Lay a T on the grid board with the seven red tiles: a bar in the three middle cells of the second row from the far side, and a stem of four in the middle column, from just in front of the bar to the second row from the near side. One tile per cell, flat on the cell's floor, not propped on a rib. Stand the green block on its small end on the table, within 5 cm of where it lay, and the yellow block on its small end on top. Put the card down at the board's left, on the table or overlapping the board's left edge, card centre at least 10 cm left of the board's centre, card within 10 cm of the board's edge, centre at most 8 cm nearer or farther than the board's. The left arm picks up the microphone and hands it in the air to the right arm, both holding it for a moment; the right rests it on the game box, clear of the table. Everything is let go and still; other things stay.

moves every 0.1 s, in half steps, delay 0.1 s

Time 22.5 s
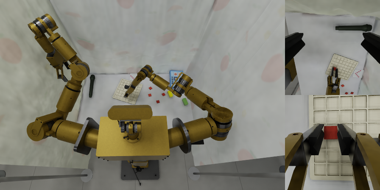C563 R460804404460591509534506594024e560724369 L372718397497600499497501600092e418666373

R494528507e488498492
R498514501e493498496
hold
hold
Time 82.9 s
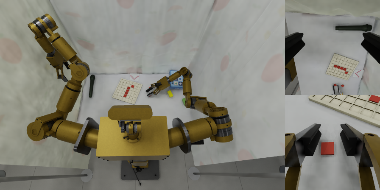C563 R511806408424562481479503598035e588755360 L372718397497600499497501600092e418666373

R532508497504500507500e514514488
R520506498e508508494
R508502500e503502497
hold
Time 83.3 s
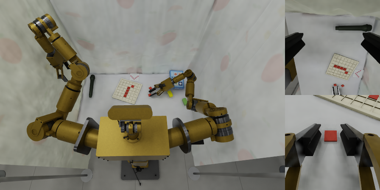C563 R517807408421559483478499598035e590757358 L372718397497600499497501600092e418666373

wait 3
R500502500
R500504500
R500504500
R501504498
R499504498
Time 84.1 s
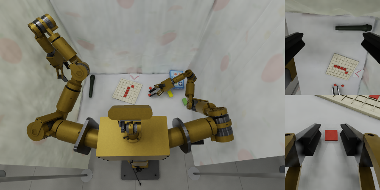C563 R517807408421558482478500598035e591757358 L372718397497600499497501600092e418666373

R498506499
R498506499
hold
R500502500
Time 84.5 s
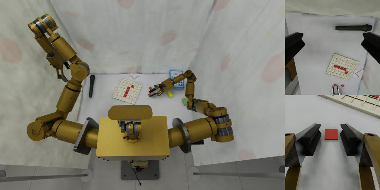C563 R517808408421558482478500598035e591757358 L372718397497600499497501600092e418666373

R500504500
R500506500
hold
hold
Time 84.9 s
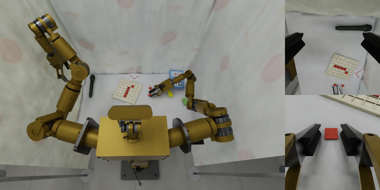C563 R517809408421558482478500598035e591757358 L372718397497600499497501600092e418666373

R500502500
R500504500
R500504500
R500504500
R500504500
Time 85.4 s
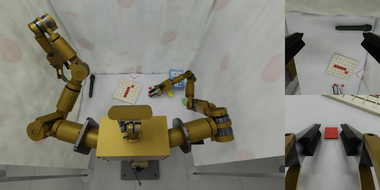C563 R517810408421558482478500598035e591757358 L372718397497600499497501600092e418666373

R500504500
hold
R500504500
R500504500
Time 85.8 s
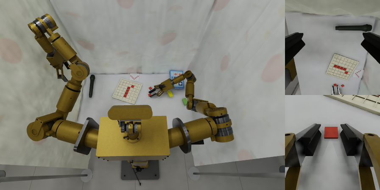C563 R517810408421558482478500598035e591757358 L372718397497600499497501600092e418666373

R500504500
hold
hold
hold
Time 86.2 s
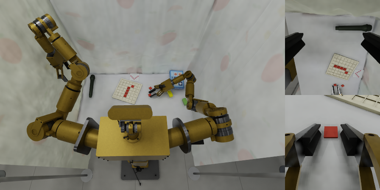C563 R517810408421558482478500598035e591757358 L372718397497600499497501600092e418666373

R500498500
R502496501
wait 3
R500500500500500500485
R500500500500500500485
R500500500500500500490
hold
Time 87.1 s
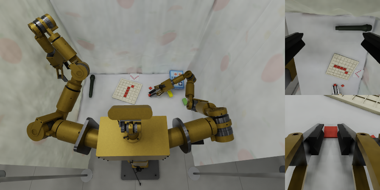C563 R517810408421558482478500598024e591757358 L372718397497600499497501600092e418666373

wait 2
R500490500500500500506
R500480500
R488464507
R477452514
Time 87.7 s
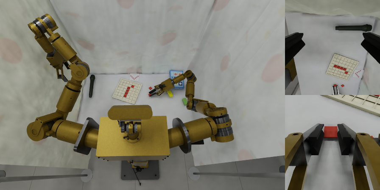C563 R517808408421559482478500598024e590757358 L372718397497600499497501600092e418666373

R483468509
R494490505
hold
hold
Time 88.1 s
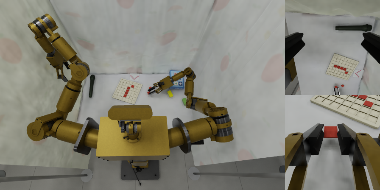C563 R514802410421558483478499598024e589755360 L372718397497600499497501600092e418666373

R494500500e498500499
R481498507499502498500e495496503
R464498514496506493500e491490508
R448498520497508491500e488486511
R435498522497510491500e485480514
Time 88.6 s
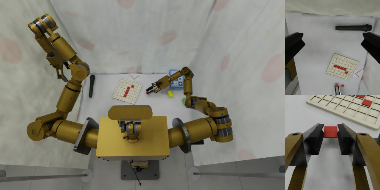C563 R509803412423561484482503598024e588754361 L372718397497600499497501600092e418666373

R426498524495512488500e485476516
R422498525496514486500e484472520
R421496526498518487500e484470520
R423498527498520487500e484468520
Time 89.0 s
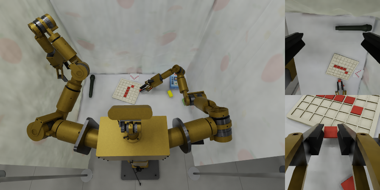C563 R493803418427568491495508600024e584749364 L372718397497600499497501600092e418666373

R427502526498520487500e485464523
R435502529501520490500e487464523
R445502531503522490500e490466520
R455504530502522492500e492468519
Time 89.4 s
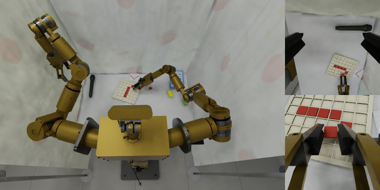C563 R478804424432574502514510599024e582742368 L372718397497600499497501600092e418666373

R464500531504520495500e493470517
R472502529504518495500e493472515
R480500525503514497500e496476513
R488498519502510499500e497484510
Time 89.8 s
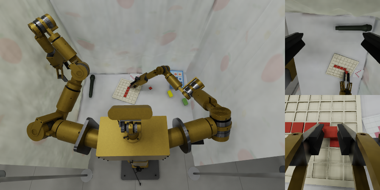C563 R471805431436576513530508595024e580737371 L372718397497600499497501600092e418666373

R494498513502506499500e501492504
R499500504e501496502
R500500500
hold
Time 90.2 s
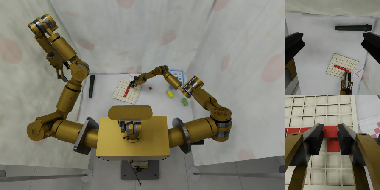C563 R470805432437576517534507594024e580735372 L372718397497600499497501600092e418666373

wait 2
R499504502e498500499
R496514505e492500498
R496518505e492500498
R498508501e496500499
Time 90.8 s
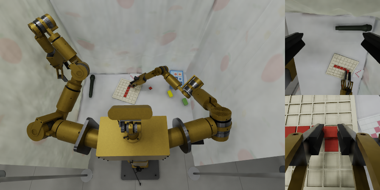C563 R470807433438576517534507594024e579735372 L372718397497600499497501600092e418666373

hold
hold
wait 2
R498500501
R497500503
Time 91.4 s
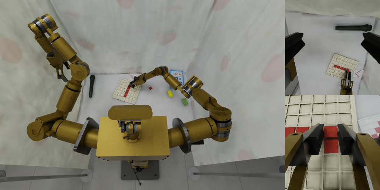C563 R469807434437576517534507594024e579734372 L372718397497600499497501600092e418666373

hold
hold
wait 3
R498500501
R497500503
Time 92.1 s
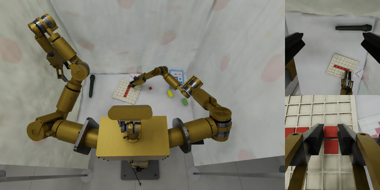C563 R469807434438576517534507594024e578734372 L372718397497600499497501600092e418666373

R497500503
hold
hold
hold
